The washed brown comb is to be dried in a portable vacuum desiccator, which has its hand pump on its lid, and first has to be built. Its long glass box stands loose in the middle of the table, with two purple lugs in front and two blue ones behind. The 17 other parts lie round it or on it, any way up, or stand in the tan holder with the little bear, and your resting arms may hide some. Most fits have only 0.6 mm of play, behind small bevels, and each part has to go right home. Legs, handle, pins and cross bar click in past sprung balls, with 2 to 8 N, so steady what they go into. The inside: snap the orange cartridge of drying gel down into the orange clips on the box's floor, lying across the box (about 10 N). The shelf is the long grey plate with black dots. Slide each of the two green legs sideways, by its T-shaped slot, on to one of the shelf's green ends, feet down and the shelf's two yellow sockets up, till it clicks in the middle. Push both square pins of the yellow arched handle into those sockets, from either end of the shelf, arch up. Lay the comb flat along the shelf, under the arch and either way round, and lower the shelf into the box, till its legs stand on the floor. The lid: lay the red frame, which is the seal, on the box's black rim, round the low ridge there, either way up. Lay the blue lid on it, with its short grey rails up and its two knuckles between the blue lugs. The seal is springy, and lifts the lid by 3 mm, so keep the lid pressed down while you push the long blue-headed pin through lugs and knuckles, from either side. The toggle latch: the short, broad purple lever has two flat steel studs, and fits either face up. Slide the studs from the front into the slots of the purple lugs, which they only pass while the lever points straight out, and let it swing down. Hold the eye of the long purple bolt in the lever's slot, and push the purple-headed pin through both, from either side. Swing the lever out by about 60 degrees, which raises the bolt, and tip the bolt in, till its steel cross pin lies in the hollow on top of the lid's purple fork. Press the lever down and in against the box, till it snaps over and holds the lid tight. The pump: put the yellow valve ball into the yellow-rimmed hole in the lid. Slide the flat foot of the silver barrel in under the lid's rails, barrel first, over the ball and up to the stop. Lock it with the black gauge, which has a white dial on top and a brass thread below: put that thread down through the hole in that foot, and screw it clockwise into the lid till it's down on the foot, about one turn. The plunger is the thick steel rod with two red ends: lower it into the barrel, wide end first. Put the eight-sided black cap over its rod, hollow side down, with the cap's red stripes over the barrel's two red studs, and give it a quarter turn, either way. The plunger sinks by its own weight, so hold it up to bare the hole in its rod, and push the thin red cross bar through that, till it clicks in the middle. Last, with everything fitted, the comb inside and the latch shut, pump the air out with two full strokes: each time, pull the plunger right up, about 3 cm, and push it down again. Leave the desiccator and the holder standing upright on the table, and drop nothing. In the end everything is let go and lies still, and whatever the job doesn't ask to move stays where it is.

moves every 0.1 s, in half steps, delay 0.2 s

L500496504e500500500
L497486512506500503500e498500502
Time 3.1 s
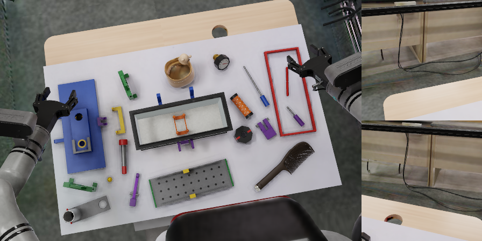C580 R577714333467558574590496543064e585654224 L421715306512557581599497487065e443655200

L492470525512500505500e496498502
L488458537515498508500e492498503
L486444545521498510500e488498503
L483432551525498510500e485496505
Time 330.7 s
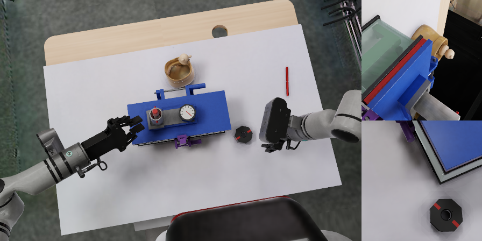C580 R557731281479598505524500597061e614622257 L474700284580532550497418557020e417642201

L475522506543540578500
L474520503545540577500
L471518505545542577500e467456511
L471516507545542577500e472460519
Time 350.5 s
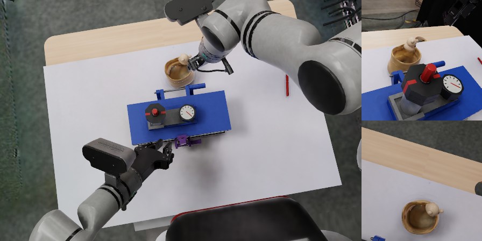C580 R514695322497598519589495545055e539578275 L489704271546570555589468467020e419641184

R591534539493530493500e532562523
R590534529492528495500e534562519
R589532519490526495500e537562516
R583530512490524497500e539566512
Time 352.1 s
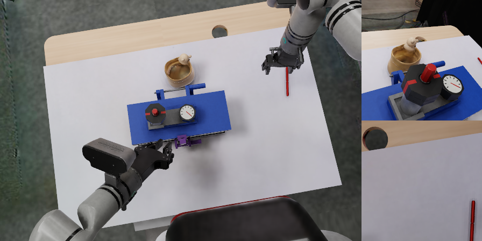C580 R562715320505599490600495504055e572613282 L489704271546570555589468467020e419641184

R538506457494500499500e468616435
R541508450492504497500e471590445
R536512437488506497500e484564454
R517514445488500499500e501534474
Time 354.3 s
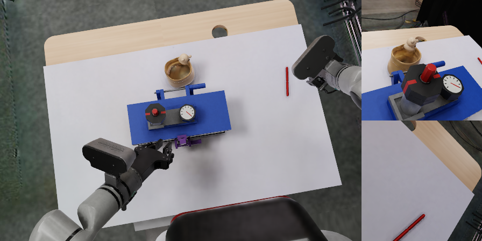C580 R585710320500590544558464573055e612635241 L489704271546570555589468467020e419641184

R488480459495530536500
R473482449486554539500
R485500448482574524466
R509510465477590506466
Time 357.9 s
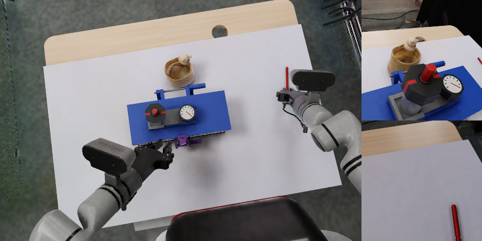C580 R577744316501586551600500497010e594651230 L489704271546570555589468467020e419641184

Re507496507
R500502496e507496507
R504502496
R504502496
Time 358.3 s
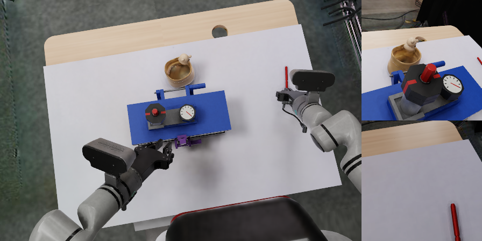C580 R577745316501586551600500497006e595650231 L489704271546570555589468467020e419641185

R504502496
R504502496
R504502496
R504502496
R504502496
R502502496
R502502498
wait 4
R502478498 L495460506485488485505
R502452498 L491420511471476469505
R500464502 L486440521458468456500
R502490500 L484480521447462447500
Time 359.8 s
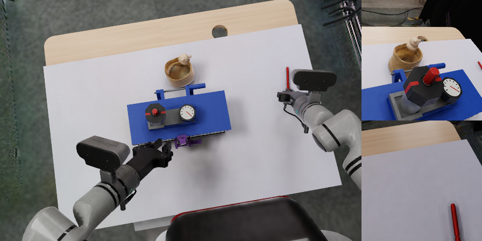C580 R577742315501587550600500497006e596650230 L489698272548570553588458476023e417640187

L478494524441458446500
R500498504 L481492526437458446500
R500498504 L481492526435458447500
L483490527432460451500
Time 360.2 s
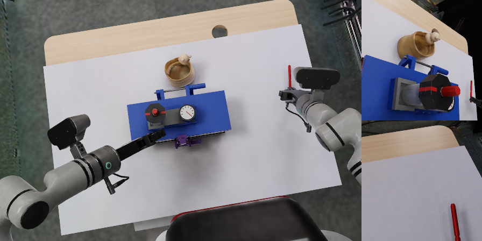C580 R577739315502587550600500497006e598649230 L485693276561568541565427524025e409635197

L485490527428462455500
L487490529428464457500
Re507494507 L489488527425466461500
Re509494509 L487488527421468462500
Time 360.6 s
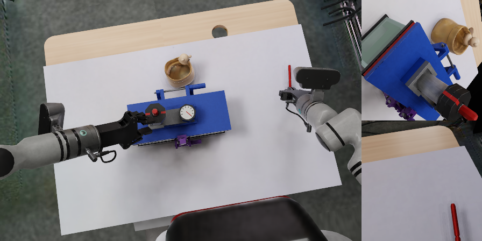C580 R577739315501586550600500497006e598649230 L481693281574562527523439576025e408633209

L495490530427472467500
L505494529431474469500
L532508517462486482500
L553518509492498495500
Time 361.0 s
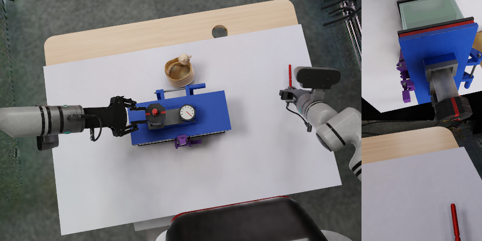C580 R577739315502586550600500497006e599648231 L477692287584553514490489599025e412631225

L542518502
L524514500
L512506501500502500494
L504502500500502500494
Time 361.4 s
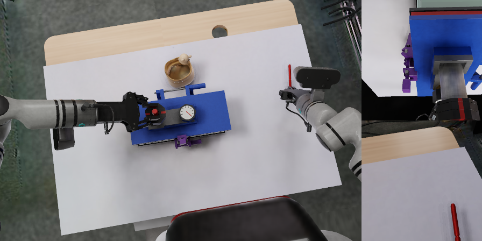C580 R577739316501586550600500497006e599648231 L485695289586550512486500599025e417633231

hold
hold
hold
hold
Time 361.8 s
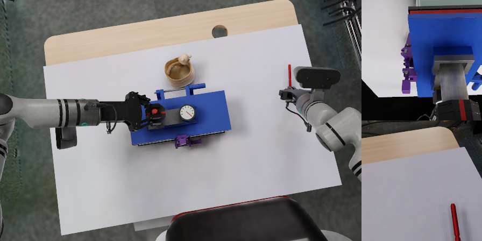C580 R577739316501586550600500497006e599648231 L485696289586550512487500599019e418633232

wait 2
L502500500498500500481
L502500500498500500481
L500500498500500500488
L500500498500500500488
L500500498500500500488
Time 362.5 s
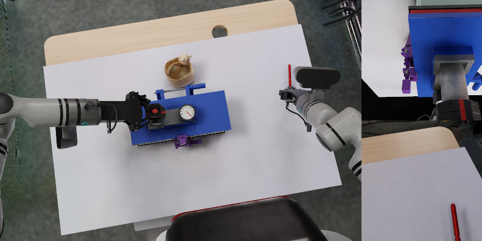C580 R577739316501586550600500497006e599648231 L486696289586550511487500599013e418633232

hold
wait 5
L500496502500484500490
L500492502500468500490
L496490502502462498490
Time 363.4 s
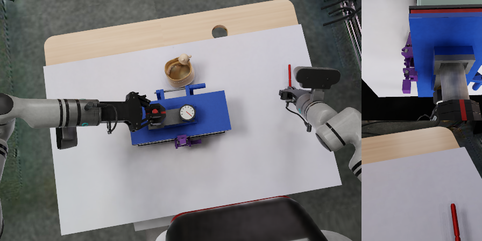C580 R577739316501586550600500497006e599648231 L486695289586550513485500599013e417634229

L496492502500462498490
L494492501500464500490
L494492501502464500490
L494492501502464500490
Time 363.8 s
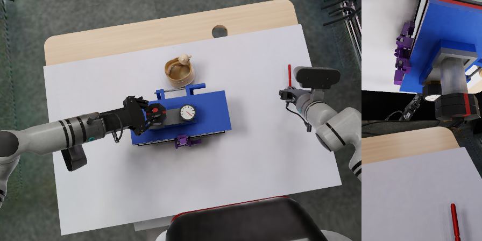C580 R577739316501586550600500497006e599648231 L486693290579550535459501591013e412637212

L494494501500462500490
L494492501500462502490
L494492499502464502490
L496492500504468504490e551534431
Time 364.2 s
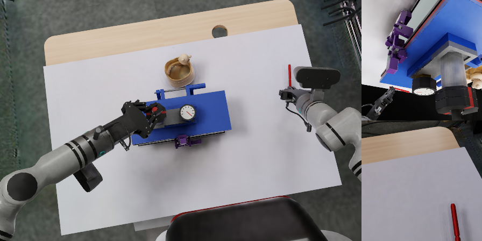C580 R577739316501586550600500497006e599648231 L485691291567550555435502576013e412637198

L496492500504468504490e605564408
L496496502502478502490
L496500502500492500490
L498502502
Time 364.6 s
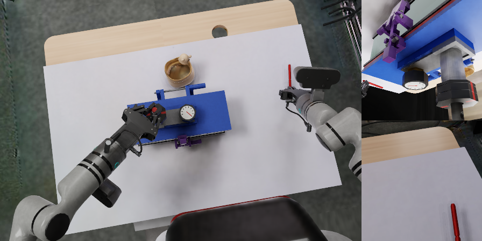C580 R577739316501586550600500497006e599648231 L485690290552550569420501560013e420642185

L498500502
L498500504
L498500504
L498500502
L496500502
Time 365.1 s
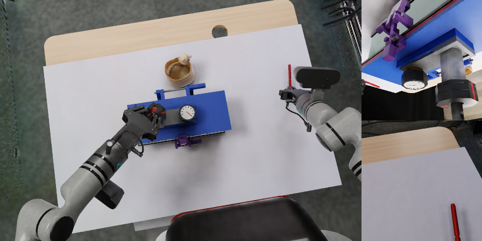C580 R577739316501586550600500497006e600648231 L485690290551550570419501558013e424644183

L496500502
L496500502
L498500502
L498502502
L498502502
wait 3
R457474488504472498495
R416448476506444499495
R407440469506438499495
R416440472508438497495
R410438473508436497495
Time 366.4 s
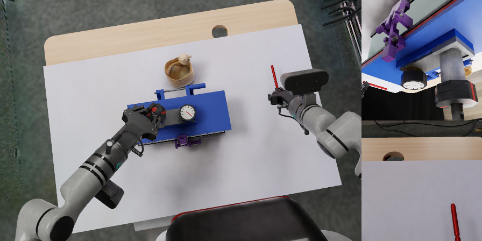C580 R564732312488585552597499524006e605645231 L485690290551550570419501558013e424644183

R410436475508436497495
R410436475504434498495
R408436475502434498496
R407434481500434496496e495418616
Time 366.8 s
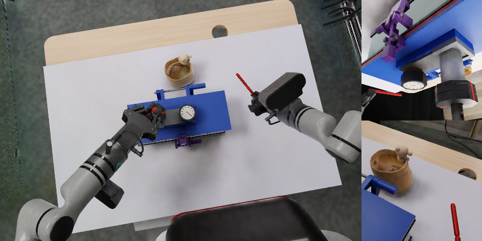C580 R544720305466583544574495567006e613635240 L485690290551550570419501558013e424644183

R406434477496430496496
R404432479494432495496
R403430483494434495496
R400430478494432497496
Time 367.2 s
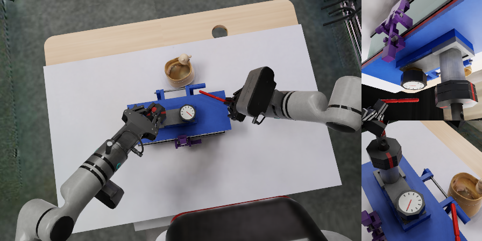C580 R525708298451585520531496595006e610618263 L485690290551550570419501558013e424644183

R400432472492434497496
R436460476492462499496
R473488483496490500496
R503504494
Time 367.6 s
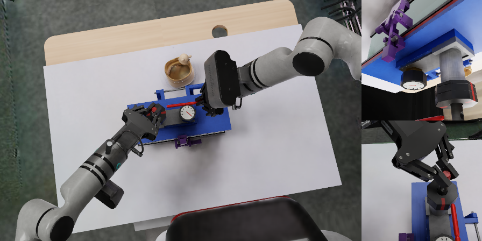C580 R506694294450586494485498599006e594606279 L485690290551550570419501558013e424644183

hold
hold
hold
R496498498
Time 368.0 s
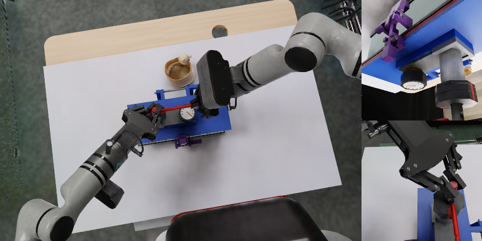C580 R505694293451587492483500599006e592606280 L485690290551550570419501558013e424644183

R494498497500500502496
R492500497
R490500495
R492500495
R492500497
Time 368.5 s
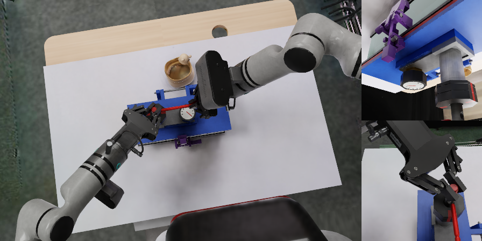C580 R504694293450586492483500599006e591606280 L485690290551550570419501558013e424644184

R494502497
R494502499
R492500497
R490500497
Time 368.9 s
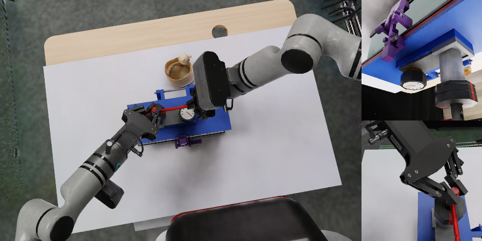C580 R503694293450586492483500599006e590606280 L485690290551550570419501558013e424644184

R488498497
R488498497
R490496499
R492496499
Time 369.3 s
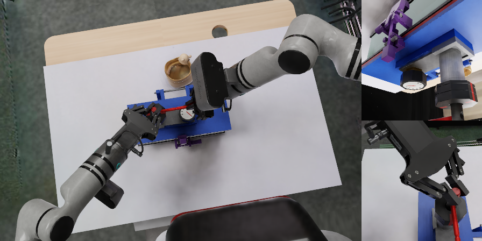C580 R502694292451587492483500599006e590607281 L485690290550550570419501558013e424644184

R492496499
R492496499
R492496499
R492496499
R500500500
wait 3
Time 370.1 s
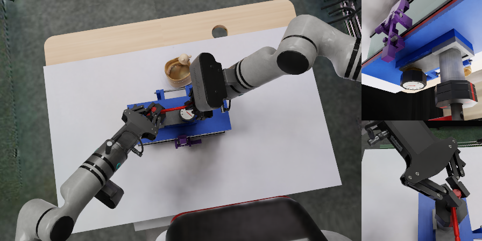C580 R502694292451587492483500598006e589607281 L485690291550550570419501558013e424644184

hold
R498498500
R498496500
R496496500
R496496500
R496496500
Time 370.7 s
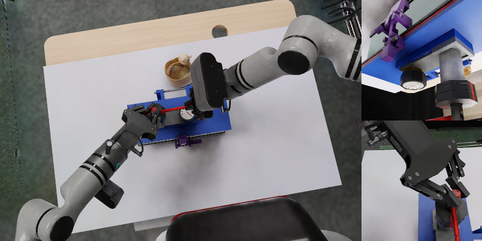C580 R502694292450586492483500599006e590607281 L485690291550550570419501558013e424644184

R496498500
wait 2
R494500499
R490500499
R488500499
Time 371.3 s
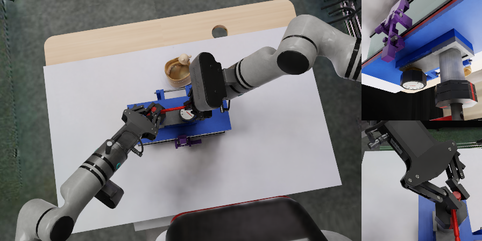C580 R501694292450586492483500599006e589607281 L485690291550550570419500558013e424644184

R488500499
R488500499
R486500499
R482500496
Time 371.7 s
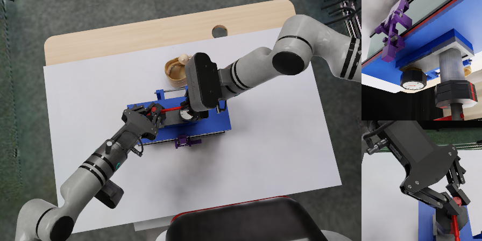C580 R499694292450586492483500599006e587607281 L484690291550550571418500558013e424644183

R480500496
R500500500500500500496 L504498500
R500500500 L504498500
hold
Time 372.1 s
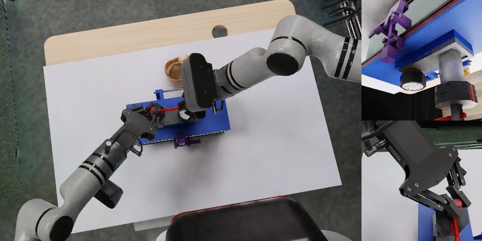C580 R498694292451587492483500599006e586607282 L484690291550550571418500558013e424644183

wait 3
R498502500
R496502500
R496500500
R494500499
R494500499
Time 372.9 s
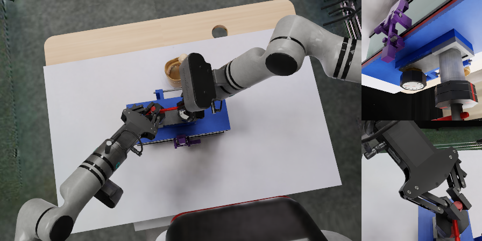C580 R497694292451587492484500599006e585607282 L484690291550550571418500558013e424644184

R492500499
R490500497
R488500497
R490500499
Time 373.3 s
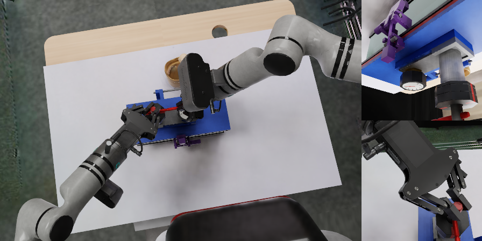C580 R497694292452587492484500599006e585607282 L484690291550550571418500558013e424644184

R492500499
R494500499
R494500499
R494500499
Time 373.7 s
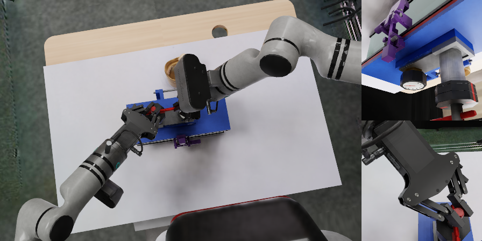C580 R495694291451587492484500599006e583607282 L484690291550550571418500558013e424644184

R494500499
R494500499
R494500499
R492500499
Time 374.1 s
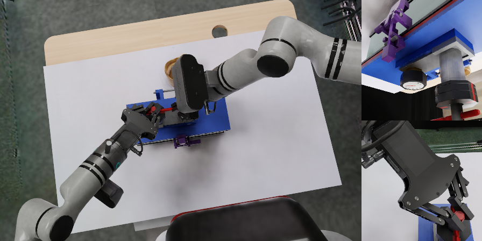C580 R494694291451587492484500599006e582607283 L484690291550550571418500558013e424644184

R492500499
R494500499
R494500499
R492500499
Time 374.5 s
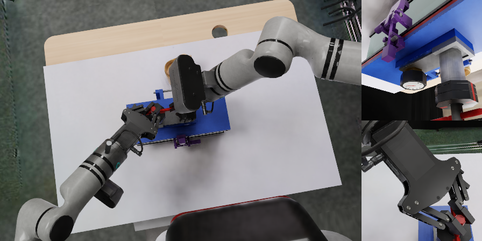C580 R493694291451587492484500599006e581607283 L484690291550550571418500558013e424644184

R492500499
R492498499
R490498497
R488498497
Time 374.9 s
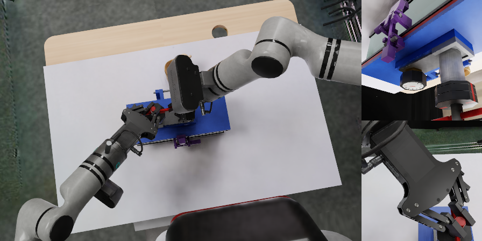C580 R492694291452587492484500599006e580607283 L484690291550550571418500558013e424644184

R486498499
R486498499
R486498499
R494498499
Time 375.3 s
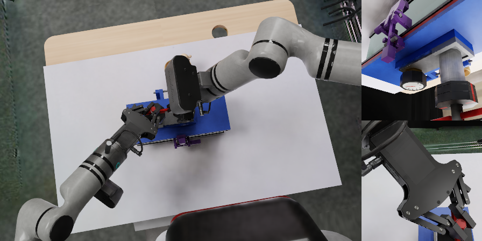C580 R491694291452587492484500599006e580607283 L484690291550550571418500558013e424644184

hold
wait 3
R496498500
hold
hold
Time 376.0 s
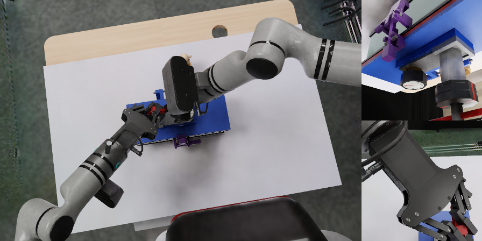C580 R490694291451587492484500599006e579607283 L484690291550550571418500558013e424644184

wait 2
R498500500500500500514
R498500500500500500509
R500500500500500500505
R510506499
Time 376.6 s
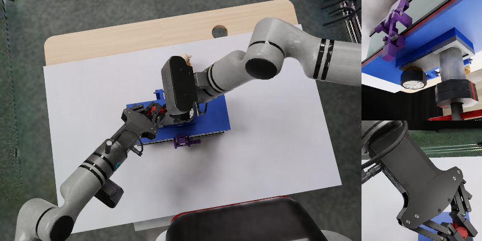C580 R489694291451587492483500599011e578607283 L484690291550550571418500558013e424644184

R510506499
R510508501
R510508501
R512508501
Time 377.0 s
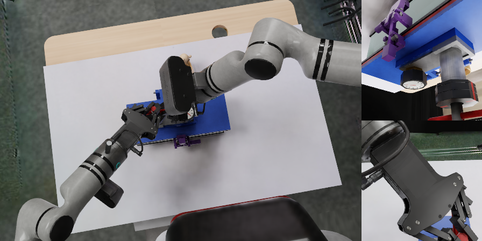C580 R488693290450586492483499599014e579607283 L484690291550550571418500558013e424644184

R530502505
R548496507
R559496512
R557498512
R553500509
R536502505
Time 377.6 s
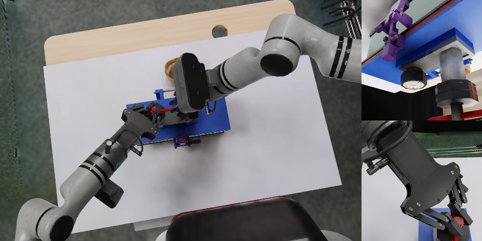C580 R495691291450586492483499598014e584606282 L484690291550550571418500558013e424644184

R530504505
R530502503
R534504503
R530504503
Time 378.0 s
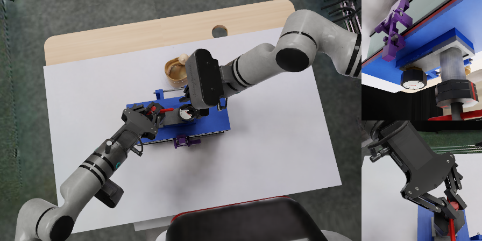C580 R500690292450586492483499599014e589605281 L484690291550550571418500558013e424644184

R526504503
R524504500
R524504500
R524504500
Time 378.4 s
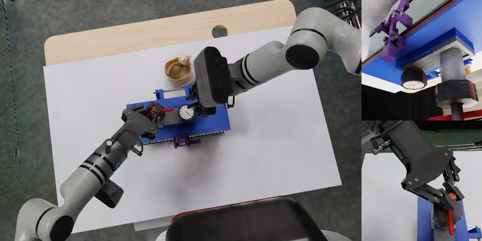C580 R503689293450586492483499599014e592604280 L484690291550550571418500558013e424644184

R522506502
R516506500
R514508499
R512508499
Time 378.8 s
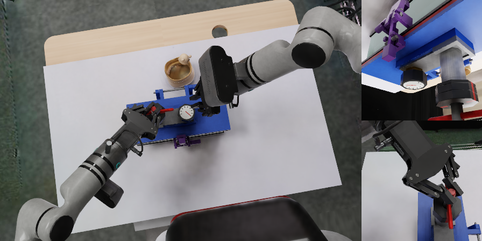C580 R505689293450586492483499599014e593604280 L484690291550550571419500558013e424644184

R512506499
R512506499
R512506499
R512508499
R512508499
R508506501
R508506501
R508506501
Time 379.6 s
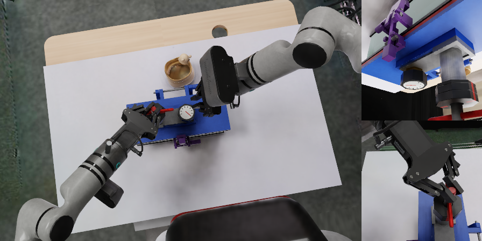C580 R506689293450586492483500599014e594604280 L484690291550550571419500558013e424644184

R508506499
R508506499
R508506499
R508506499
R508504499
R508504499
R506504501
R506504501
R504504500
R504504500
R504504498
R504504498
R504504498
R504504498
R504504498 L498498498500500500514
R504504498 L498498496500500500509
R504502498 L496498498500500500506
L494498501
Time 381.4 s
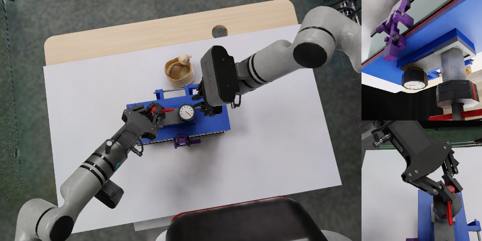C580 R506689293451587492483500599014e594604280 L485690290551550570419501558018e423643183

L481484484
L467468465
L469478471489514531500
L479490488476530560500
